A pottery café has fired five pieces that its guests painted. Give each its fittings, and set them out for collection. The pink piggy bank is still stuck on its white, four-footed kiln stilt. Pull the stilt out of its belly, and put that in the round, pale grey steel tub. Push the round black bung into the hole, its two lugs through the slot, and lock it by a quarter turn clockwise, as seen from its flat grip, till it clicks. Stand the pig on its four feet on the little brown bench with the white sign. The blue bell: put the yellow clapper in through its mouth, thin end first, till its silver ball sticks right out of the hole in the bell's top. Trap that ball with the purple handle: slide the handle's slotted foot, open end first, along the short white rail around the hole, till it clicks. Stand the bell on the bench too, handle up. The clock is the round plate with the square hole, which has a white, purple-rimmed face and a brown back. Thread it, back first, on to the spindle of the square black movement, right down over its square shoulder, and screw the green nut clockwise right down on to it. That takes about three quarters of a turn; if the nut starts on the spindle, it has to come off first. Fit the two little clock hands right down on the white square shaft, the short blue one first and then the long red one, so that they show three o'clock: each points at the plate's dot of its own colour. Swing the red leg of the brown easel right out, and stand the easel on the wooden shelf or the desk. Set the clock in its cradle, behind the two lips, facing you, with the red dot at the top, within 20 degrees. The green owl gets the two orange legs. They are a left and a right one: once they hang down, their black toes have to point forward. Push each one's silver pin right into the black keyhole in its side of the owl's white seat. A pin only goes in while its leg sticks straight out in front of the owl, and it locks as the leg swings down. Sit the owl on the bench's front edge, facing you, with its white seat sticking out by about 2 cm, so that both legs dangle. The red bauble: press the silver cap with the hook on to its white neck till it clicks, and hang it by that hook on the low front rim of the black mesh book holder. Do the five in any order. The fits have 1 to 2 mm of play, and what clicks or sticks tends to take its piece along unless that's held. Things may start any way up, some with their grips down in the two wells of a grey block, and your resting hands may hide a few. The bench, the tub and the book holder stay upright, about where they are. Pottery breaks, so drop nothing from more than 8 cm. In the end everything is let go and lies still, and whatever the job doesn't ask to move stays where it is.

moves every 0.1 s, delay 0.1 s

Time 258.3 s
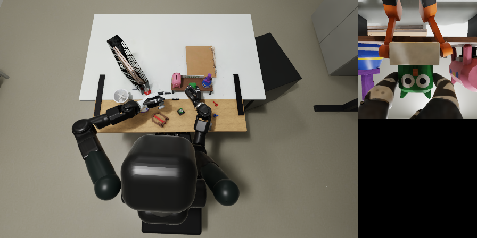C571 R524750393504526596400501504046e527749289 L487722361589457513523569569089e389713311

R500496503
R499498502
R500498502
R499498501
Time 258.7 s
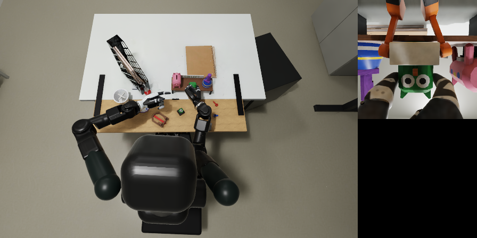C571 R524750394504526597400501504046e527749289 L487722361589457513523569569089e389712311

R500498501
hold
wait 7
R500500504502501500490
R501501507504501500490
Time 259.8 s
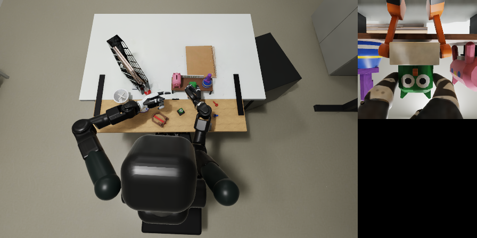C571 R524749395504524597400502504046e527749290 L487722361589457513523569569089e389712311

R500503508
R501504507
R501501505
R501500504
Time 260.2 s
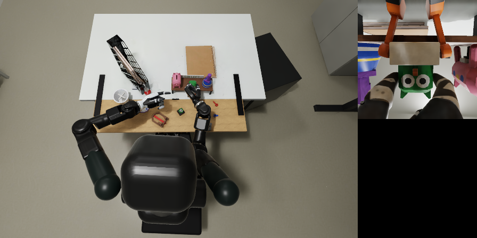C571 R524750397505522597400502504046e528748291 L487722361589457513523569569089e389712311

R501502504
R501505502
R501506500
R501505499
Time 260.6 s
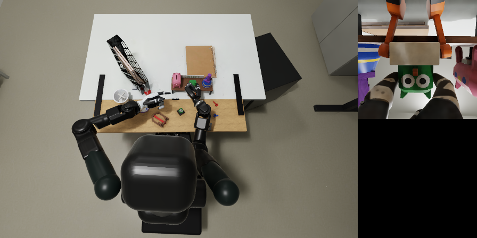C571 R524751399505521598400502504046e528748291 L487722361589457513523569569089e389712311

R501506499
R500505499
R501504499
R501503499
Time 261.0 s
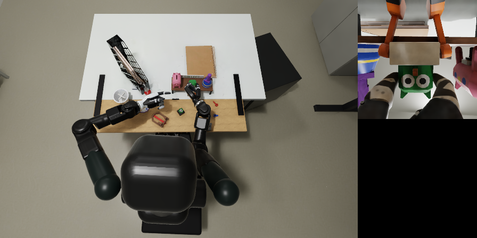C571 R524751399505521598400502504046e528748291 L487722361589457513523569569090e389712311

R501503499
R501503499
R501503499
R501502499
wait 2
R500502499
hold
R500502499
hold
R500501499499500500538 L496509498508505506500
R500501500499500500538 L492519495515509513500
R500501500500500500526 L488527496519511518500
R499499500500499500507 L487529496522513519500
L487529496523513519500
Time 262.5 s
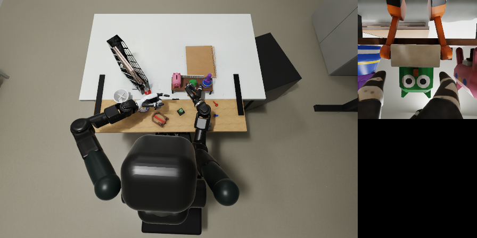C571 R524751399505521598400501505071e528748291 L484730358596473491523556580090e388710311

L487529496522513519500
R497481501 L488529495522514520500
R495464500 L488528495522514520500
R496461501 L489527495522513519500
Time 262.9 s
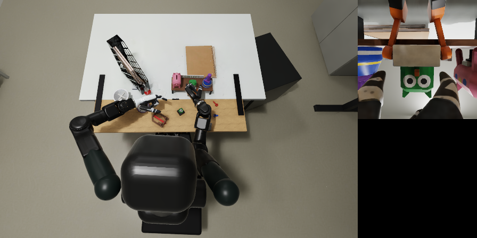C571 R525750398505524597400501505071e528748292 L480742355594506468529533590090e388707313

R496467503503499500500 L489527495523513519500e500498501
R497483502 L489528494523514519500e500499500
R498493501 L490529492521514519500
R499497500 L493526491520513517500
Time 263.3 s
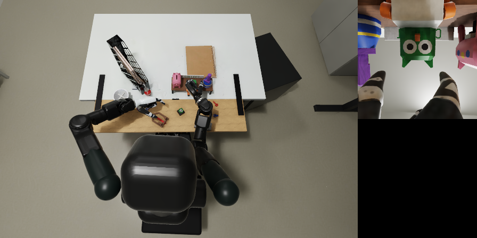C571 R525741399505522598400501505071e528746294 L475754353580544459541511591090e389705314

R499498500 L495524490520513516500
R499498500 L495521492517511514500
L496517494513509511500
L497512496509506508500
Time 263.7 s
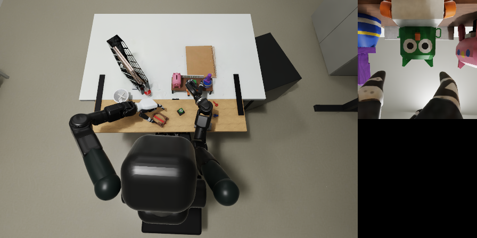C571 R525740399505522598400501505071e528746294 L472764350561570462555497583090e389703314

L499508497506504506500
L500504499504502503500
hold
hold
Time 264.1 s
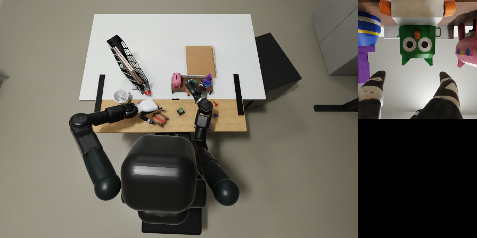C571 R524740399505521598400501504071e528745294 L470766349555576465559494581090e389703315

hold
hold
hold
hold
L502507498
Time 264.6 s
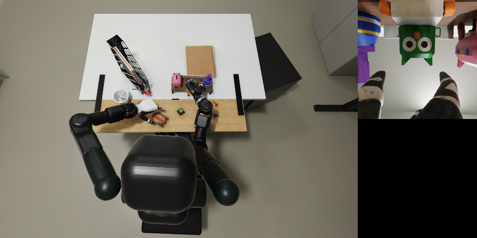C571 R524740399505521598400501504071e528745294 L470766349555577466559494580090e390703315

L502512497
L502513496
L501513497
L500509498
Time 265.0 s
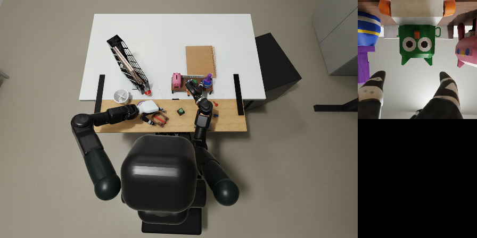C571 R524740399505521598400501504071e528745294 L472769348554577466560493580090e390704315

L501508499
L501508499
L501508499
L501508499
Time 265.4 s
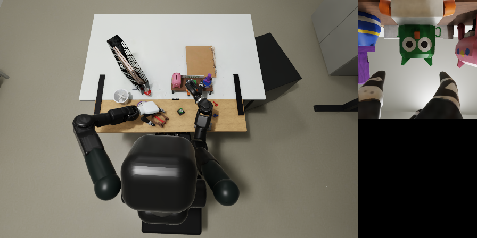C571 R524740399505521598400501504071e528745294 L472772348555576466560493580090e391707315

L500507499
L500504499499499500460
L499503500499499500460
L499502501499499501460
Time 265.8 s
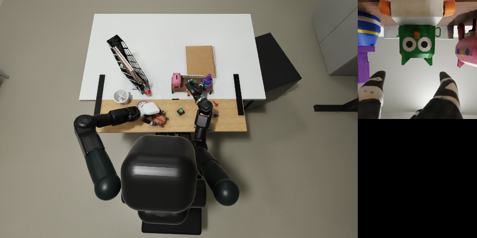C571 R524740399505521598400501504071e528745294 L473773347555576466560493580073e392708315

L500501501499500500460
L499501501499500500460
L499501501500499500460
hold
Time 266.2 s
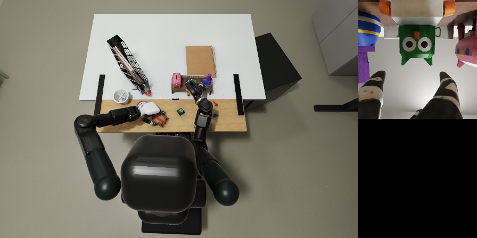C571 R524740399505521598400501504071e528745294 L473774348555576466560493580072e392708315

hold
hold
hold
R499494494509499491460 L498479501
